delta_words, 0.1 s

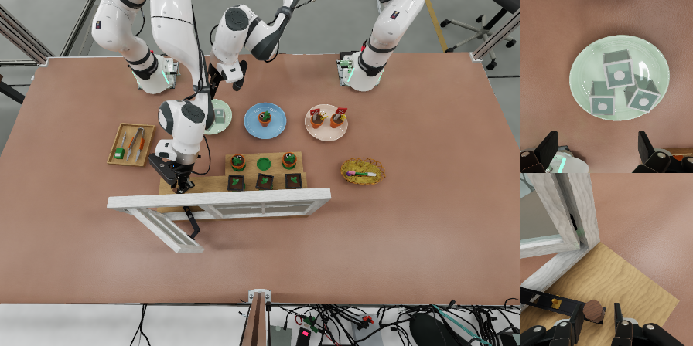R -338 829 228, -39 81 -43, -71 2 70, 37. L -218 762 640, -41 91 6, -16 -1 -99, 86. Camera 935, -2 94 33, 100 2 0

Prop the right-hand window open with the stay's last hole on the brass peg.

R left 1 up 2 near 4 tipaway 0 close 1 L right 0 tipaway 0
